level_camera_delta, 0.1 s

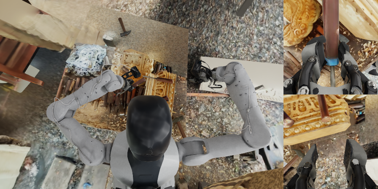R 308 899 468, -65 71 29, 40 0 91, 49. L -66 976 438, 43 87 26, 53 0 -85, 22. Camera 1240, 0 93 36, 100 0 0

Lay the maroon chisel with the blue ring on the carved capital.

R500500500500500500501 L531502496500507500478
